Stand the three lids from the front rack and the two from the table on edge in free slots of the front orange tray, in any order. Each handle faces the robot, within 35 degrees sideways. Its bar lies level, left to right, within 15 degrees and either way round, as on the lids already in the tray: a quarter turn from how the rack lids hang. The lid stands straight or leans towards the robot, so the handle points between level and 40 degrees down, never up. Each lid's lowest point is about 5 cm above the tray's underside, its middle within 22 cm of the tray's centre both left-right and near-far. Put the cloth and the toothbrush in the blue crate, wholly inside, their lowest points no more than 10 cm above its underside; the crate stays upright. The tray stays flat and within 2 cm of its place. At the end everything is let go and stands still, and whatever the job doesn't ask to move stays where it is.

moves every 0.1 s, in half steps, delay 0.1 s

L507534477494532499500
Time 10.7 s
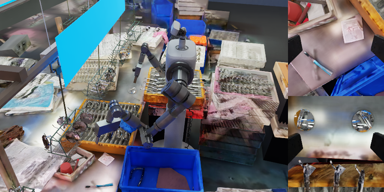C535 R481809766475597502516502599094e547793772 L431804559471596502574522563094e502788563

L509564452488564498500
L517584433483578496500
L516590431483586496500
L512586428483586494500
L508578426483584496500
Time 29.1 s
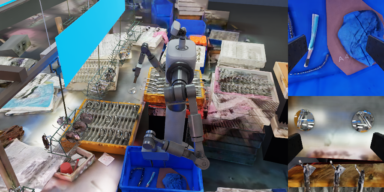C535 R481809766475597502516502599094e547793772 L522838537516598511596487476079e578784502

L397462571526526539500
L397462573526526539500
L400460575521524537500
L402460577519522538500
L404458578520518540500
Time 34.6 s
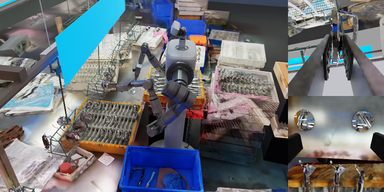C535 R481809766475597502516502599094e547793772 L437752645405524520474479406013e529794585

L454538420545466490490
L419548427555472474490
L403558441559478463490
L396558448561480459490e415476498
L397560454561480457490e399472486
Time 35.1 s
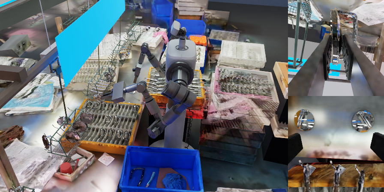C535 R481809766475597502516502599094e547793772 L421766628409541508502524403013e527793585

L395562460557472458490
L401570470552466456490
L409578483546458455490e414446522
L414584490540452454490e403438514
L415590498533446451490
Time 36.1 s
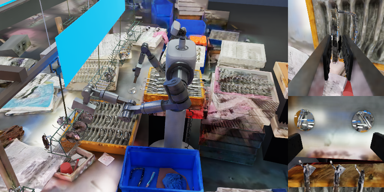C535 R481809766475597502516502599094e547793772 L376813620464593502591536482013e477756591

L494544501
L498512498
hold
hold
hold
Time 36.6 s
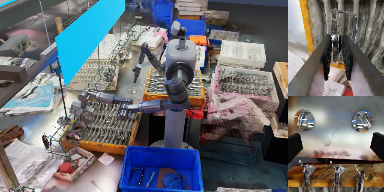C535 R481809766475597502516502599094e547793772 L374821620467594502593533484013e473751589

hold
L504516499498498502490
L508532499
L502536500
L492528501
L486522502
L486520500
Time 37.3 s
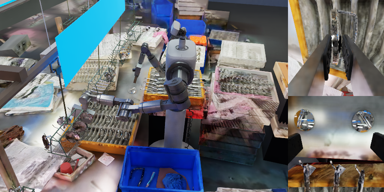C535 R481809766475597502516502599094e547793772 L374828621466594501593534485013e473752589

L492510499500500500514
L496502499500500500505
hold
hold
hold
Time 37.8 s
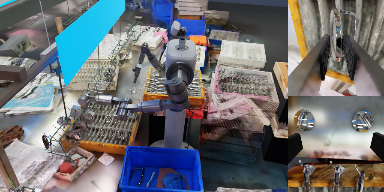C535 R481809766475597502516502599094e547793772 L372830621466594501593534485018e471750588

hold
hold
L488504502501500510500
L475510506503500518500
L486510504502500512500
L498504500
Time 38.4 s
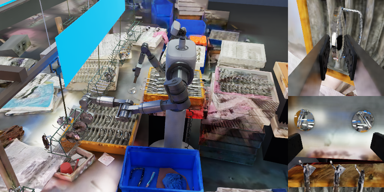C535 R481809766475597502516502599094e547793772 L369831621459591502590541485018e474753588

hold
hold
hold
L520464499500500500506
L540428498500502500506
L573426502494510513500
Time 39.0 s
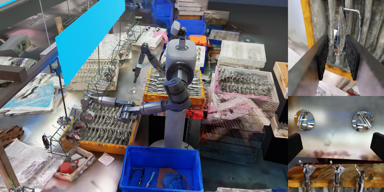C535 R481809766475597502516502599094e547793772 L371825620458590502589542485022e479759588

L597434502487518524500
L620446505486522526500e622610489
L620440503484522529500e610598464
L620442503484524531500
L616438504484524531500
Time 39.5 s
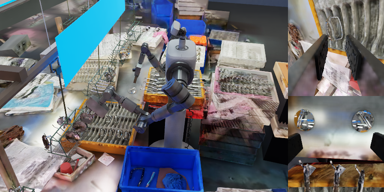C535 R481809766475597502516502599094e547793772 L394807621440580501575557467023e503781589

L611440513482524531500e579556446
L602440522480526533500e562548437
L589440532476528534500
L583440543475530534500
L571440559473532536500
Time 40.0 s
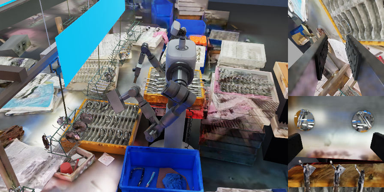C535 R481809766475597502516502599094e547793772 L422790626419559506544567441023e523795577

L562442570471534538500
L552442583469534539506e488506471
L545444593469536539506e471500480
L533442606465538541500
L528444615463538542500
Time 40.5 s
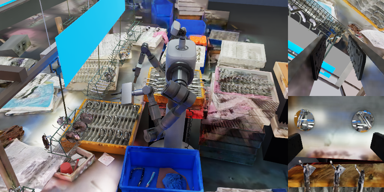C535 R481809766475597502516502599094e547793772 L439773649408529525494552415029e524797569

L525442620463540542505
L525442620463540542505
L523450602469532535500
L518458584474526530500
L510478545486516516500e485492506
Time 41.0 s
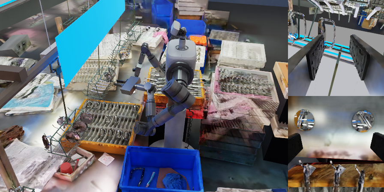C535 R481809766475597502516502599094e547793772 L445760678413509549452514413033e508792571

L501494510499504504500e510504503
L500502500
hold
hold
hold
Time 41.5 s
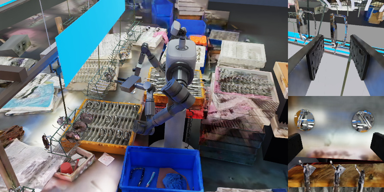C535 R481809766475597502516502599094e547793772 L446758681415507553448509415033e507791572

hold
L471500524504496501500
L442502549508494503500
L440498549507496503500
L445498538e490484532
L469498521500500500466e499494518
L493500505500500500466
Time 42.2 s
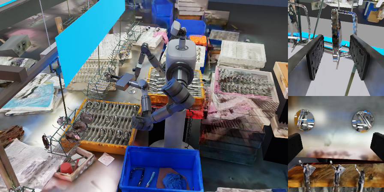C535 R481809766475597502516502599094e547793772 L433759691414503550450512414024e504787579

L500500500500500500485
L500500500500500500487
L500500500500500500487
L500500500500500500487
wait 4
L510492499485500494490
L522484495468502488490
L528472498474502488490
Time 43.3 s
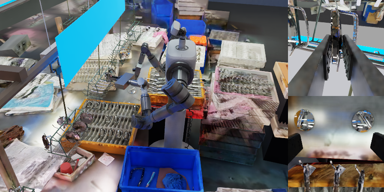C535 R481809766475597502516502599094e547793772 L434758691414510550451505413013e503786582

L528462498482502488490
L534462495491502491490
L537464491497500492490e482474527
L551490473499498490490e495492511
L563510459502498488490
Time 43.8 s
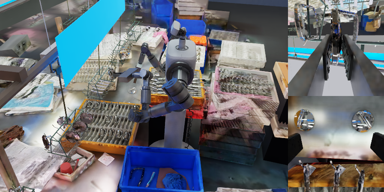C535 R481809766475597502516502599094e547793772 L443750688416524548450499413013e500780590

L549544432503486479490
L528562411504476473490
L520570400504472471490e532526483
L518572396504470471490e525522480
L506568398510468468490
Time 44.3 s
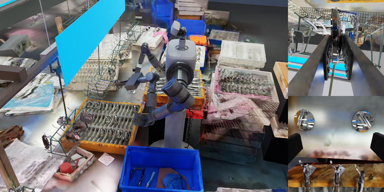C535 R481809766475597502516502599094e547793772 L453763667416541535467511406013e508786588

L498568399514464468490
L480562404520462467490
L467560408525460466490e507510479
L451554410531456465490e493504479
L437550414533452465490
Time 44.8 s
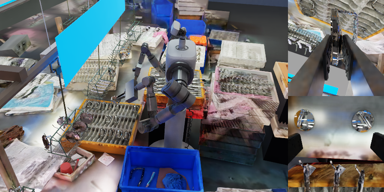C535 R481809766475597502516502599094e547793772 L448779642423562516508534406013e514790583

L425548424533450465490
L420548435533452465490
L413548444529452466490e445474500
L407550455525452466490e427462498
L396548464520454467490
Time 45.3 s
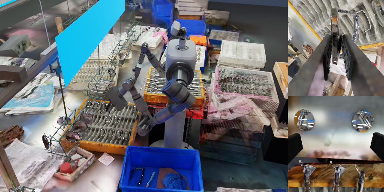C535 R481809766475597502516502599094e547793772 L427792624442582505560547435013e507785584

L393550475517456465490
L393548487515458466490
L394548491511460466490e394406507
L400552494510464468490e394400495
L404558491510466470490
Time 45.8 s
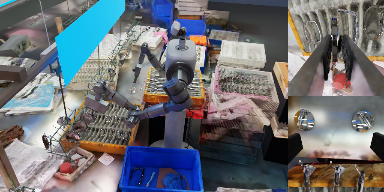C535 R481809766475597502516502599094e547793772 L400807619471596499592528472013e485768587

L441562496506482483490
L474558500
L494540501
L498510500
hold
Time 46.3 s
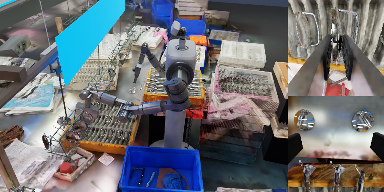C535 R481809766475597502516502599094e547793772 L390821618481598499597518483013e474755586

hold
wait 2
L500518498500498500490
L498534498
L494534501
L490528501
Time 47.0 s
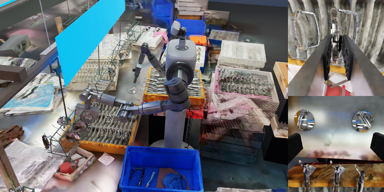C535 R481809766475597502516502599094e547793772 L389824618481598499597519484013e474755586

L488524502
L488522502
L486516502501498504514
L484508502501498508500
L492504501
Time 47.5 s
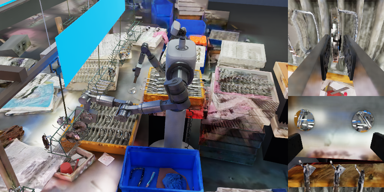C535 R481809766475597502516502599094e547793772 L385830619479598500597521485021e472754586

L500502498500500502490
L500500500500500500490
hold
hold
hold
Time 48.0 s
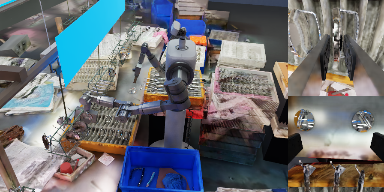C535 R481809766475597502516502599094e547793772 L385831619478598500597522485016e473755585

hold
L508462499500500500507
L518426499500502502506
L552426509504508512500
L583440516507514519500
L608454521509518523500
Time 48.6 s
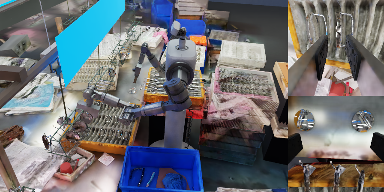C535 R481809766475597502516502599094e547793772 L391816619471596502594529482023e481763586

L612452522510518529500
L609460525508518527500e596586466
L599460526508518527500e579568458
L585456530502522530500
L581458541498524531500
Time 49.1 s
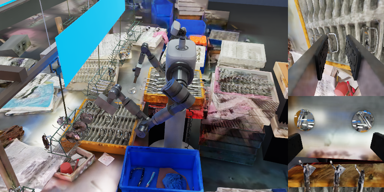C535 R481809766475597502516502599094e547793772 L415803626451586515581552472023e504785581

L572454554493526535500
L568452563487528538500e539526474
L559446576482532543504e516516473
L550444584476534548500
L544442595471536551500
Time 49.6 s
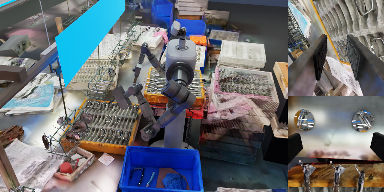C535 R481809766475597502516502599094e547793772 L435790643428564525544571445025e517793575

L539442604469538553500
L530440609467538555500
L526442609465538555500
L522440612463536556506
L522442612463536556506
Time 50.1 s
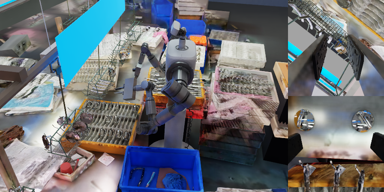C535 R481809766475597502516502599094e547793772 L444775671414534539486557419028e511791576

L522440612463536556500
L522442610465536555500
L519450594472532546500e476480518
L515460575475524538500e498492516
L510482539488512518500
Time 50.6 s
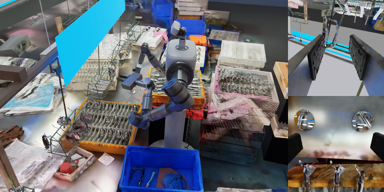C535 R481809766475597502516502599094e547793772 L449761698420509559442513419032e498784580

L504494512
hold
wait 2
L480498519498496500500
L461498538496494501500
L458496544498494500500e523492549
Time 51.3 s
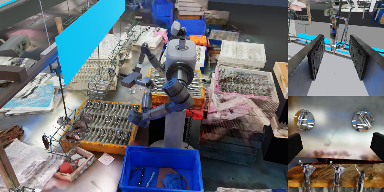C535 R481809766475597502516502599094e547793772 L447760704420507560440507420032e499782584

L458498542500494500500e531496548
L463504536
L465500527
L482498513498500500468
L495498505500500500468e509502505
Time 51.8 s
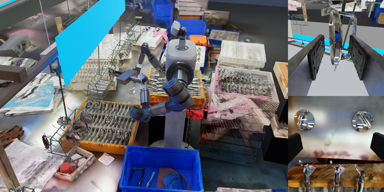C535 R481809766475597502516502599094e547793772 L437760712418508557443507418023e501779593

L500500502500500500486e512506502
L500502500500500500487
L500500500500500500487
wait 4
L512490498488504498490
L522478497475508495490
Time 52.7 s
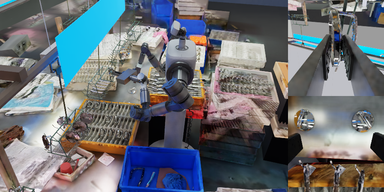C535 R481809766475597502516502599094e547793772 L437760713419509558443505418014e501779594

L528466496481506495490
L531458494491502495490
L544472482499504490490
L552486470506506487490
L549512445511500476490
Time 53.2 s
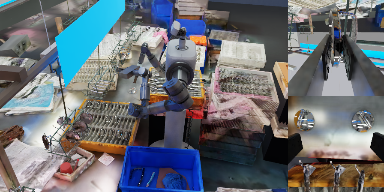C535 R481809766475597502516502599094e547793772 L447752710423520560439501421014e499776596

L546530425513496466490
L533548404512488458490
L520560388511480452490e526530468
L514564383511476448490e522526467
L510562383511476450490
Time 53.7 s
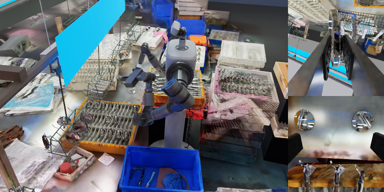C535 R481809766475597502516502599094e547793772 L456762686428541556453530417014e507785588

L500562387515472449490
L488562389517468449490
L471558397521466451490e511516466
L460556403524462452490e501510464
L442552407524456456490
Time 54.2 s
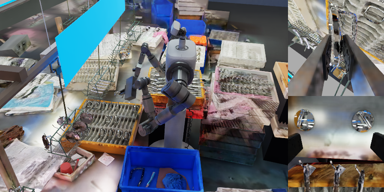C535 R481809766475597502516502599094e547793772 L453778658438564545499557418014e513790581

L435552412524454456490
L426554418518450457490
L420556420512448456490e456478502
L415556425504446457490e432466506
L407556426496446460490
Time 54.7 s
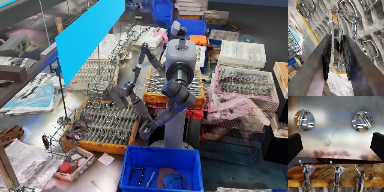C535 R481809766475597502516502599094e547793772 L434792635450581530557557441014e509788580

L408556434492446459490
L406556437488446457490
L411560444486452462490
L416566449487454465490e407420497
L447568471493474479490e446456488
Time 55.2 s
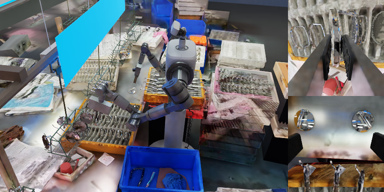C535 R481809766475597502516502599094e547793772 L410810618477597503594523476014e489773584

L474566488497492494490
L496544499
L500512498
hold
hold
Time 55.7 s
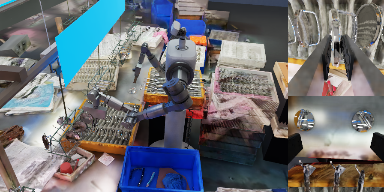C535 R481809766475597502516502599094e547793772 L405821615483599499597516484014e483768583

hold
L496516503
L495534505
L492536503
L490530501
L488526502
L488524502
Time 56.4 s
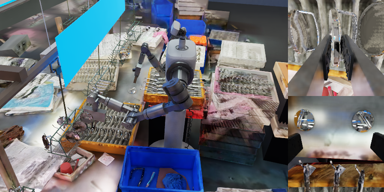C535 R481809766475597502516502599094e547793772 L403828616483599499597517484014e483769583

L486516502503498504514
L484508502503498508500e504512485
L490502501501500506500e502508488
L498500498500502502490
L500500500500500500490
